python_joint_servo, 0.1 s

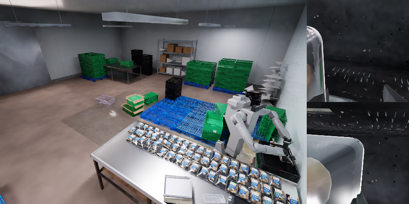R joints -60 -11 91 73 -99 -36 -27, 589 222 94, 26 46 -85, 62 -75 -21, 0. L joints 33 74 -63 -100 -34 -26 46, 482 394 90, 15 -21 -97, -54 80 -26, 53. Torso joints -217. Base. Camera 958 -2043 1727, -79 42 -45, 47 88 0
right.servo_j([-1.047, -0.198, 1.591, 1.282, -1.732, -0.636, -0.469])
right.gripper.move(0.000)
left.servo_j([0.577, 1.294, -1.101, -1.741, -0.600, -0.454, 0.803])
left.gripper.move(0.053)
torso.move(-0.217)
base.move(0.000, 0.000, 0.000)

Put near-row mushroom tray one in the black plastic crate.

right.servo_j([-1.039, -0.186, 1.586, 1.291, -1.740, -0.636, -0.437])
left.servo_j([0.578, 1.280, -1.096, -1.744, -0.593, -0.458, 0.776])
left.gripper.move(0.054)
